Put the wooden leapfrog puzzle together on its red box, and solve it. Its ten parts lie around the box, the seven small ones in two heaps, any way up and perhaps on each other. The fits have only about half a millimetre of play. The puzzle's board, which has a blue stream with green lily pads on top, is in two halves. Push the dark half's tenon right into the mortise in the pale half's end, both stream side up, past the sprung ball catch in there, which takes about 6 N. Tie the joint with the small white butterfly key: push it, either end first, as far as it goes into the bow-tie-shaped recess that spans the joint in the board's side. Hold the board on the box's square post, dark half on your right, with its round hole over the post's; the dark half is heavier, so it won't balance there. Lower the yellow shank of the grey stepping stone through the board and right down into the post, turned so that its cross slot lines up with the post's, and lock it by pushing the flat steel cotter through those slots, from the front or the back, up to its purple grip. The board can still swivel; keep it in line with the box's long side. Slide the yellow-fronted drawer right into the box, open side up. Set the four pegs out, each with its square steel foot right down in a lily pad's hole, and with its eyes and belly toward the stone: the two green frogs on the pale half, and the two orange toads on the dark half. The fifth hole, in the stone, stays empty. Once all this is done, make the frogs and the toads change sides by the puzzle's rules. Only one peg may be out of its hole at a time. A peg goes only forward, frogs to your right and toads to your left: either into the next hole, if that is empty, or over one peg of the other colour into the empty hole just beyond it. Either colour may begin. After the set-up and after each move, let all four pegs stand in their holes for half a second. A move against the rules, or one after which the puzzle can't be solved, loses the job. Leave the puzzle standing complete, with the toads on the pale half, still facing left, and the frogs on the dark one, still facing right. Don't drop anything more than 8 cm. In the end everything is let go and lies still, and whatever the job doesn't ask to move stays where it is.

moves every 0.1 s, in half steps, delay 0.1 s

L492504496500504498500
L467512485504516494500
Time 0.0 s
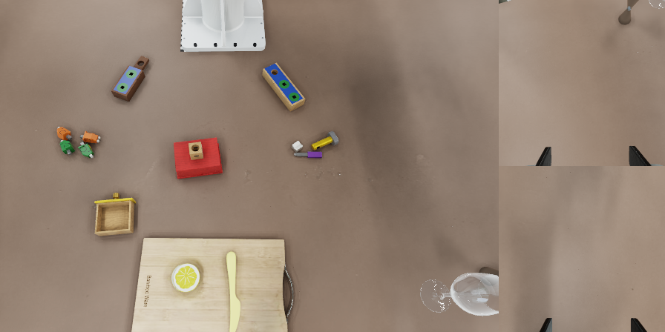C567 R290651349488599506402489482088 L699640344502598480402506520088

L427528467507536488500
L376546449511560482500
L319566436515584479500
L261588433519608475500
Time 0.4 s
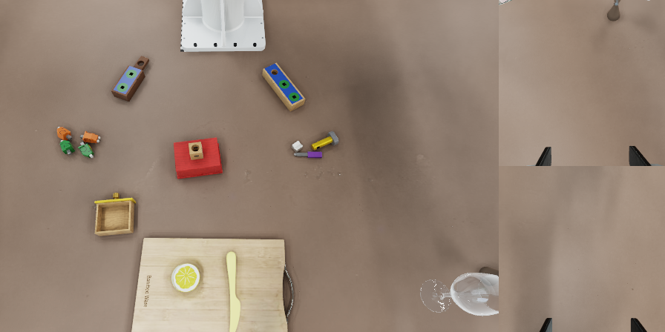C567 R290651349488599506402489482088 L692643341503598482406509533088

L300574449517588479500
L257590461519604479500
L215604479519618479500
L262586490517598485500
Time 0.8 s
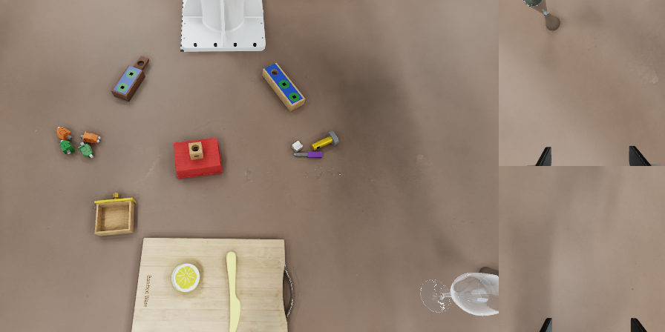C567 R290651349488599506402489482088 L666653334507599488428513568088

L213600511519614485500
L283574516513584489500
L230588544515604489500
L294566539510580492500
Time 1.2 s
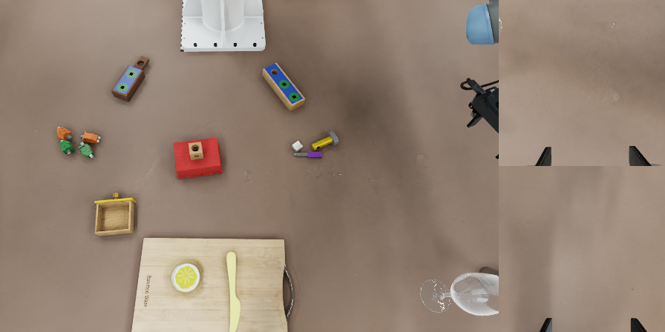C567 R290651349488599506402489482088 L632666335509599492469511595088

L235580572514602495500
L295560561510578496500
L242570597514598499500
L302552579510576498500
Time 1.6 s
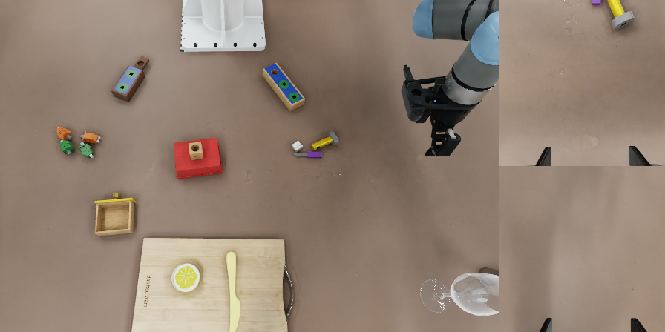C567 R290651349488599506402489482088 L607673341509599494503506600088

L255558619512594501500
L314542596508572500500
L276546632510586504500
L329532605508566504500
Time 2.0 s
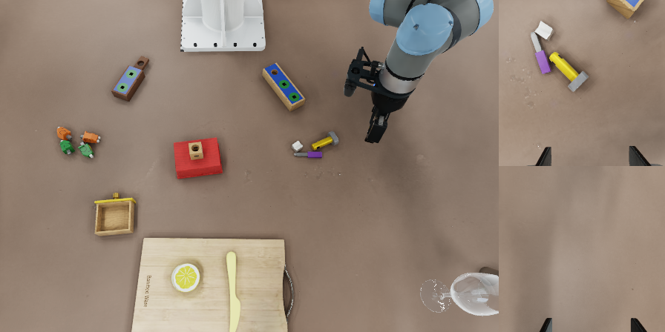C567 R290651349488599506402489482088 L578681354507600495541501591088

L302532635510578506500
L291526657510584508500
L332520631508568506500
L336514637508566506500
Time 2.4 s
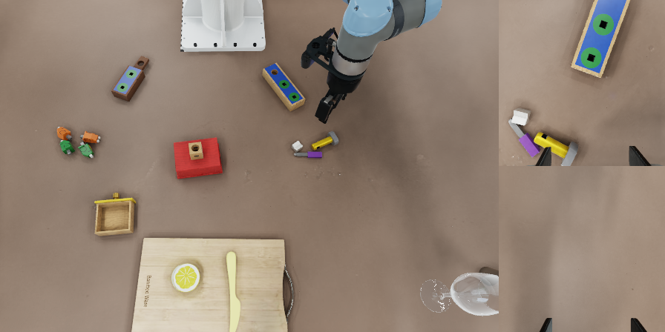C567 R290651349488599506402489482088 L554685370504600498568499574088

L360508626506558506500
L387504605506546506500
L421500575504532506500
L452498546502520504500
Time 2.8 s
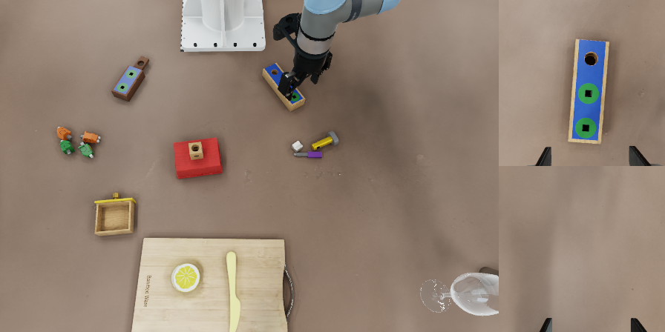C567 R290651349488599506402489482088 L539686384501600500582499557088

L473498525500510502500
L485498511
L492498506
L496498502
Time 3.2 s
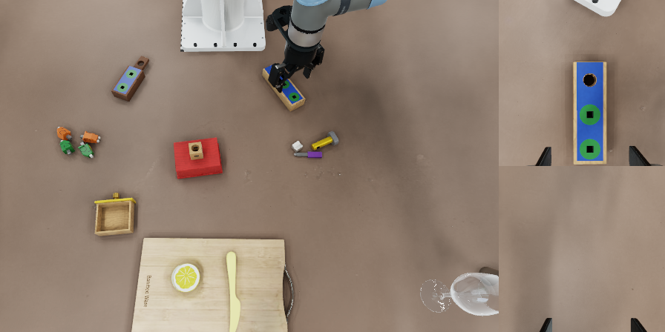C567 R290651349488599506402489482088 L536686387500600500585500553088

hold
hold
hold
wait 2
L502512500500500500481
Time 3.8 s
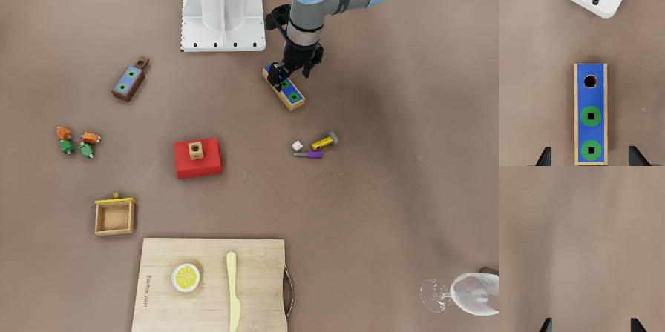C567 R290651349488599506402489482088 L535686387500600500585500553088

L504522500500500500481
L506530500500500500481
L508534500
L508534500500500500495
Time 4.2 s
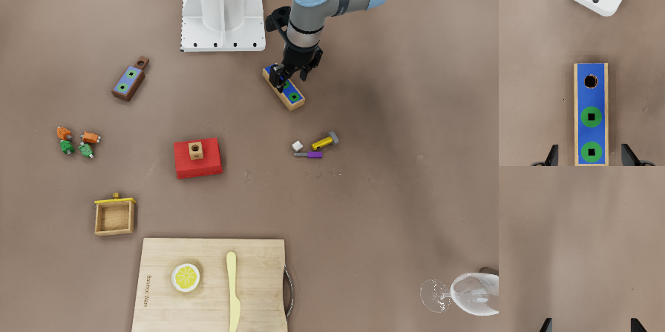C567 R290651349488599506402489482088 L536688387500600500585500553069

L506534500
L506526500
L506526500
L504524500
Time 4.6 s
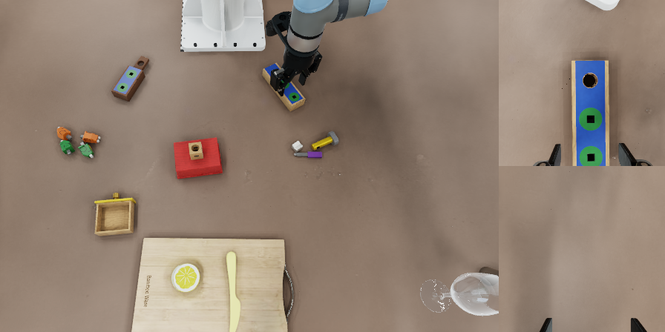C567 R290651349488599506402489482088 L536692387500600500585500553069

L504520500
L504520500
L504520500
L504520500
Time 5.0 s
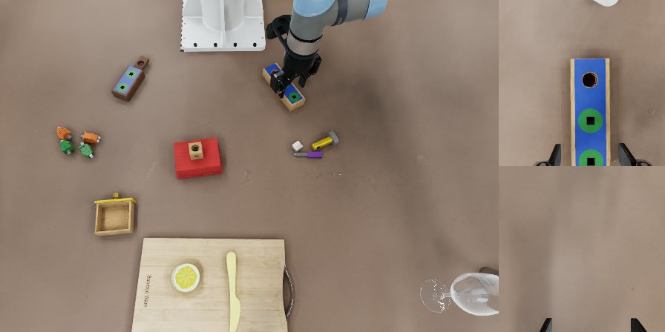C567 R290651349488599506402489482088 L536694387500600500585500553069

L504516500
L502514500
L502514500
L502514500
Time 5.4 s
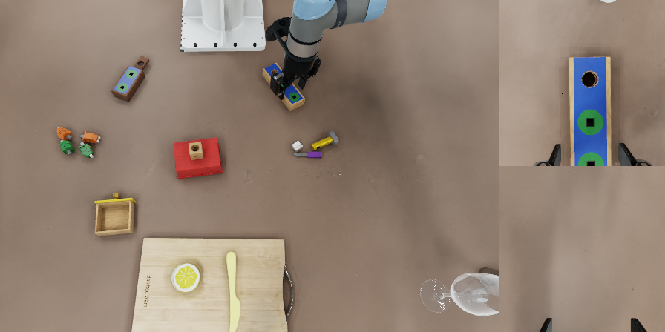C567 R290651349488599506402489482088 L536695387500600500585500553069

L502514500
L502512502
L500512502
L500512502
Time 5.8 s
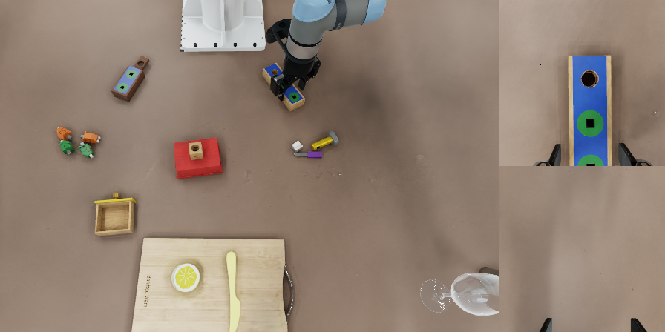C567 R290651349488599506402489482088 L537697387500600500585500553069

L500512500
L500510500
L500510500
L502510500
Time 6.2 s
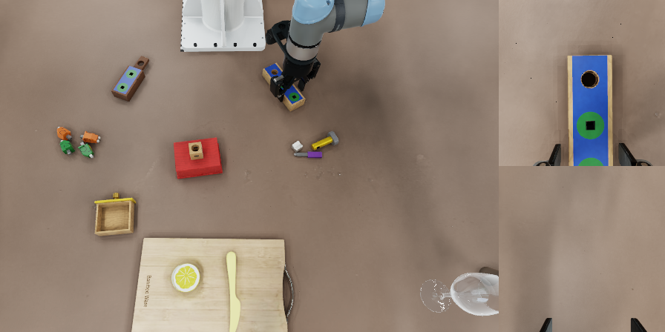C567 R290651349488599506402489482088 L536698387500600500585500553069

L502510500
L502510500
L502510500
L502510500
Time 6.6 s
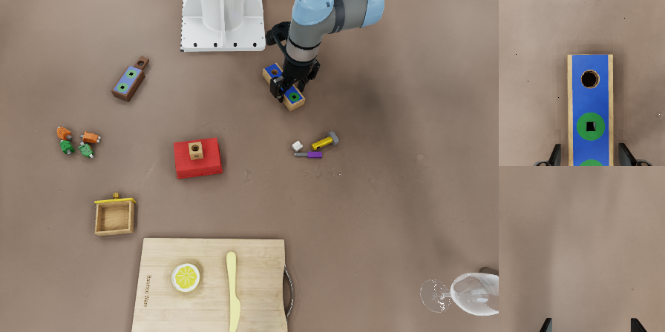C567 R290651349488599506402489482087 L537699387500600500585500553069

L500508500
L500506500
L500504500
hold
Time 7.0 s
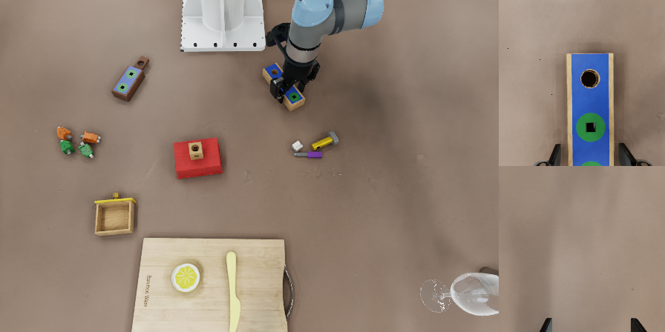C567 R290651349488599506402489482087 L537699387500600500585500553069

hold
L500502500502500500460
L500502500502500500460
L500500500502500500460
hold
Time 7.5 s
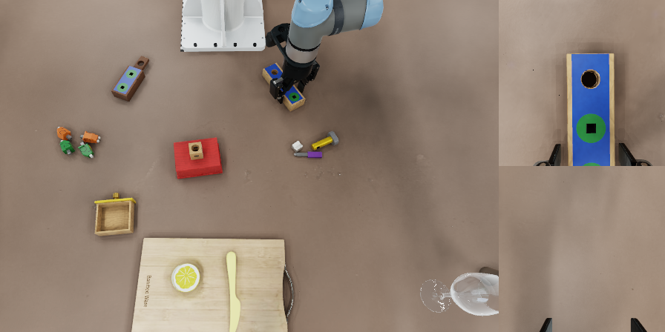C567 R290651349488599506402489482087 L536700387500600500585500553062

L502498500500500500460
L502500500500500500460
L502500500500500500460
L502500500500500500460
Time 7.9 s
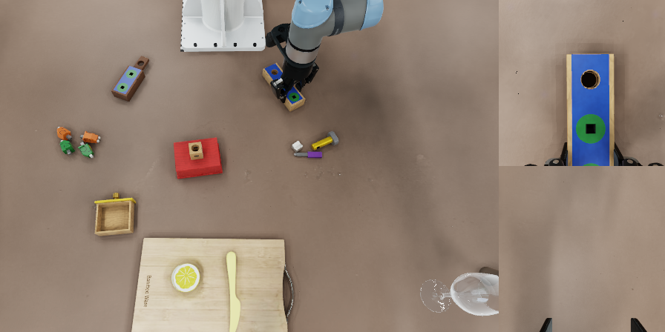C567 R290651349488599506402489482087 L536700387500600501585500553049

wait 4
L498470500
L498440500
L500412500
L500394500
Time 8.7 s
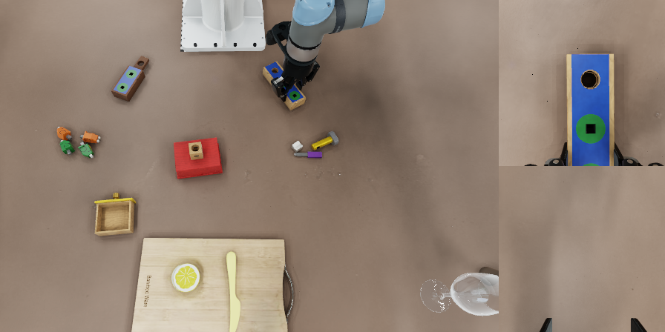C567 R290651349488599506402489482087 L537697387500600500585500553049

L500414500
L500440500
L502466500
L500482500
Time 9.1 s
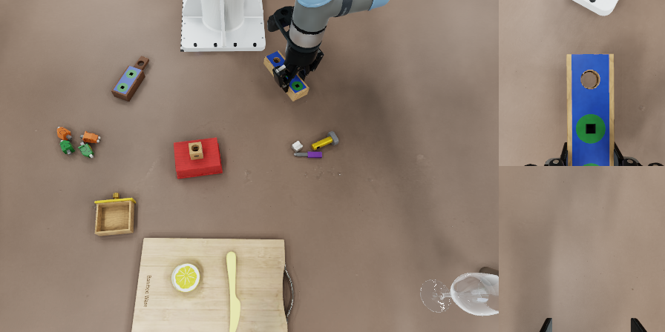C567 R290651349488599506402489482087 L537686387500600500585500553049

L500492500
hold
L500504500
L500506500
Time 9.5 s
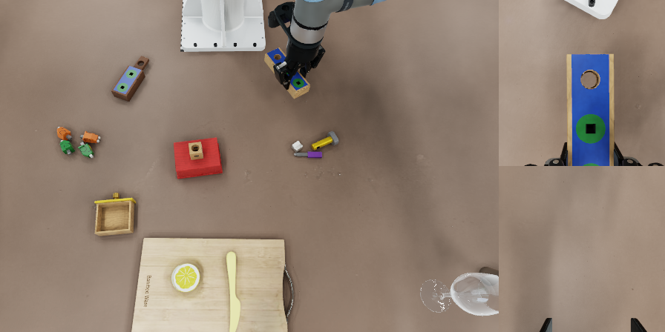C567 R290651349488599506402489482087 L537684387500600501585500553049

L500508500
L500506500
L500506500
hold
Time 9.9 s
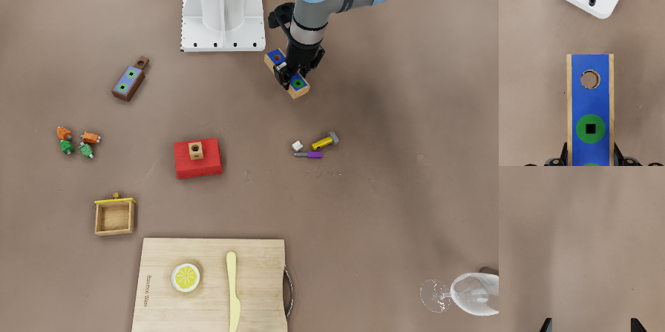C567 R290651349488599506402489482087 L537684387500600500585500553049

hold
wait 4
L498500498498498500490
L490504494500490500490
L477510487500480500490
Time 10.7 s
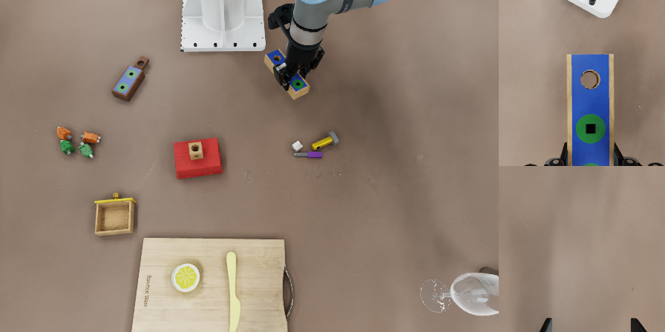C567 R290651349488599506402489482087 L537685387500600500585500553049

L461520478500468500490
L445528468500454500490
L432534457500442500490
L418536450500430500490
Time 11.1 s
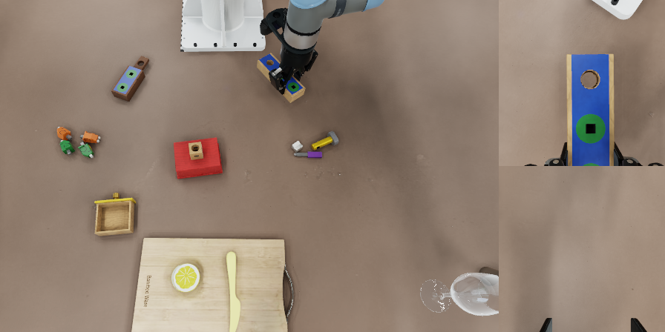C567 R290651349488599506402489482087 L532688384500600500576500565049

L408538444500422500490
L399538439500416500490
L393536437500412500490
L391532435500410500490
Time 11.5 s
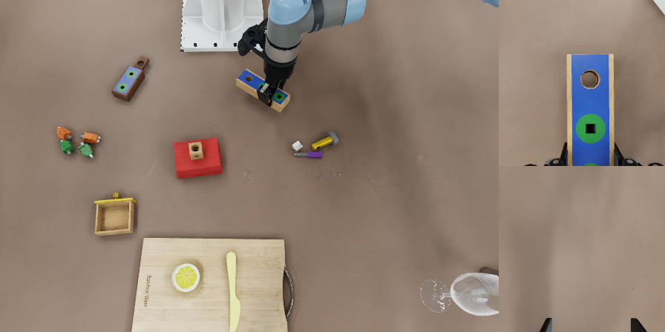C567 R290651349488599506402489482087 L522692379500600500555500584049

L391526435500412500490
L393520437500414500490
L398516441500418500490
L408510448500426500490
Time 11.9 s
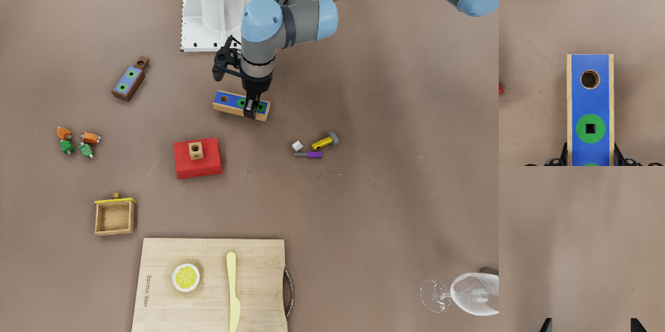C567 R290651349488599506402489482087 L507696370500600500516500599049

L420506454500436500490
L434504463500448500490
L451502472500462500490
L469500481500474500490
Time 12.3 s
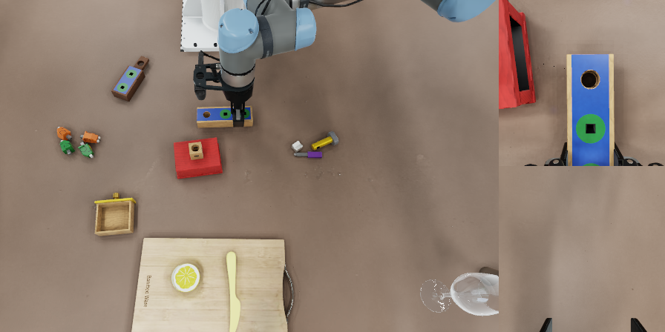C567 R290651349488599506402489482087 L499696366501600500493500600049

L483500487500486500490
L490500492500492500490
L496500496
L498498496
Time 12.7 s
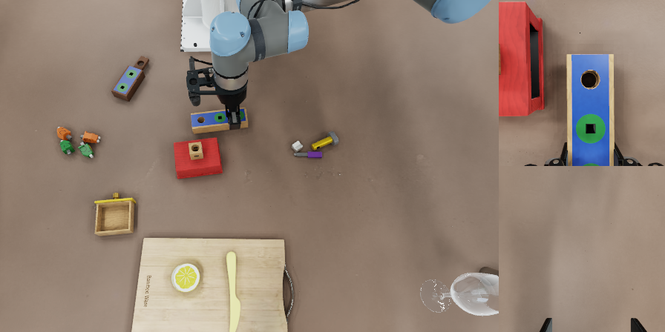C567 R290651349488599506402489482087 L496697364501600500484500599049

hold
hold
hold
hold
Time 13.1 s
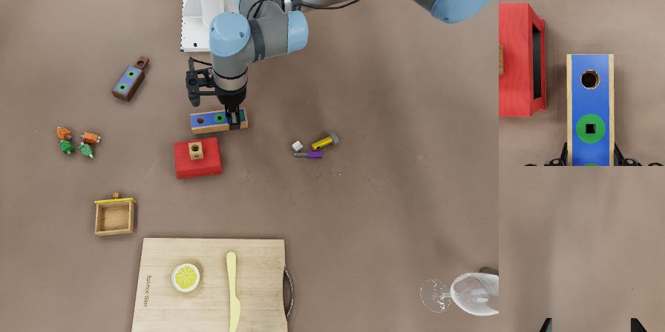C567 R290651349488599506402489482087 L496696364501600500484500599049

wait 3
R506502498500496500500
R520506493502486500500
R547514484504470498500
R579524475506448498500
R614534467508426496500
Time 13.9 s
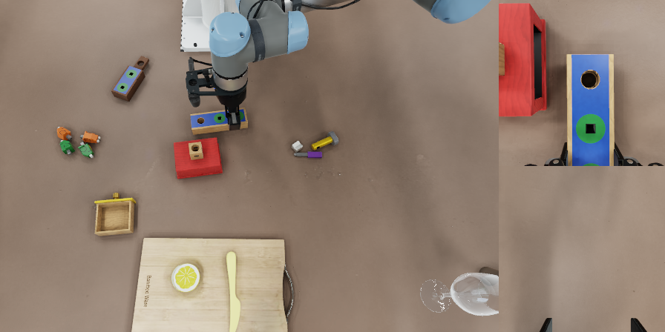C567 R292652349488599506403489477087 L496696364501600500484500599049

R650546465512406495500
R684556468514388493500
R717568476517372489500
R745576491519360485500
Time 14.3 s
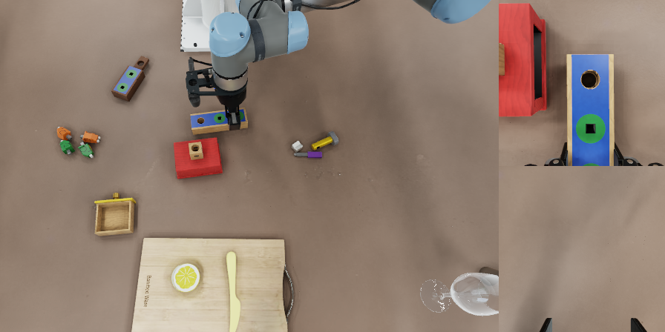C567 R308657345487599506418493443087 L496696364501600500484500599049

R696562499515388489500
R714566515515382485500
R731570536515374481500
R762578562517360477500
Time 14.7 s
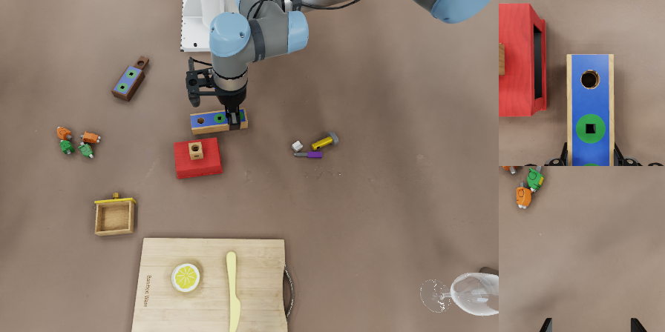C567 R338667344490599507463503407087 L496696364501600500484500599049

R712562555515388481500
R725562578515382477500
R732560598515378473500
R684546584511402478500
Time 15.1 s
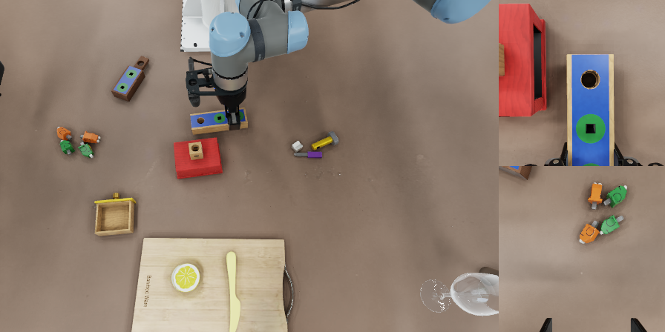C567 R366675352495599510514511402087 L496696364501600500484500599049

R700546605513396475500
R703542623513392471500
R714540644513386467500
R667530617511410472500
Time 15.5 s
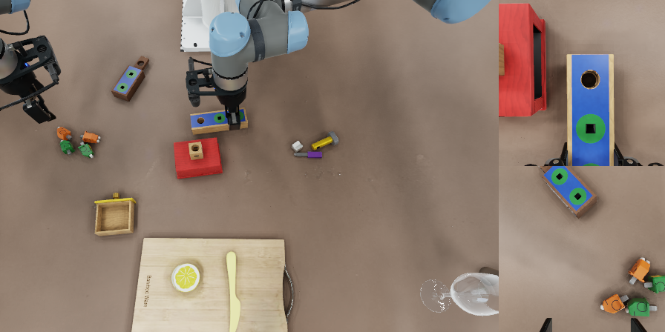C567 R387680363500599514551512415087 L496696364501600500484500599049

R659524625509414470500
R645518624509420472500
R637514622509424472500
R619510611507434474500
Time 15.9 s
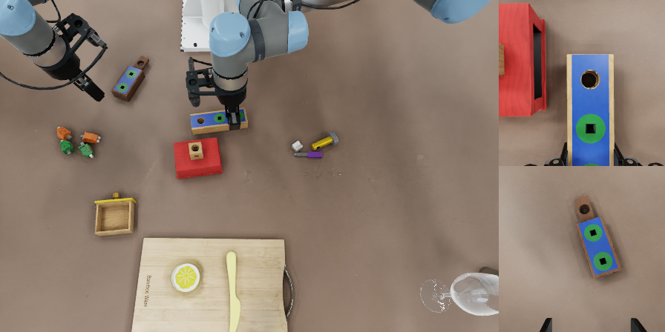C567 R407684378505598519581507441087 L496696364501600500484500599049

R590506588505450480500
R559502559503468486500
R534500536502482492500
R519500519502490496500
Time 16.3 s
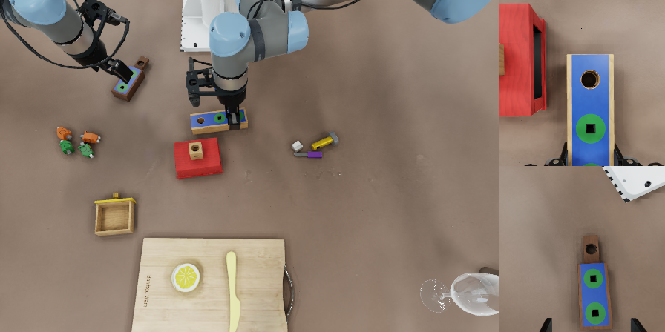C567 R419685390509597524592501462087 L496696364501600500484500599049

R510498508
R506498504
hold
hold
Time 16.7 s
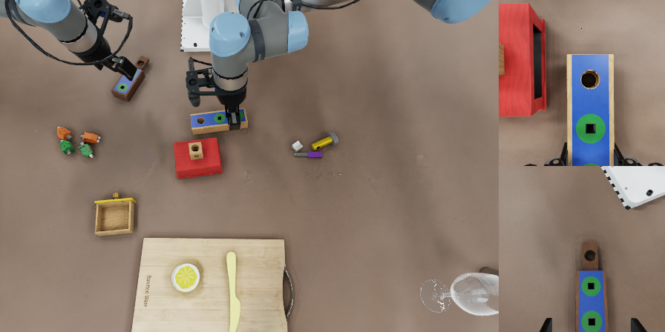C567 R420685391509597524593500464087 L496696364501600500484500599049

hold
hold
hold
R502512500498500500481
R502524500498500500481
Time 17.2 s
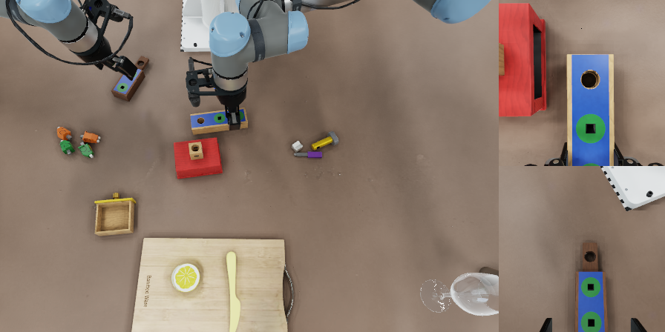C567 R420685391509596525593500464087 L496696364501600500484500599049

R502532500498500500481
R502536500
R502536500500500500490
R502536500
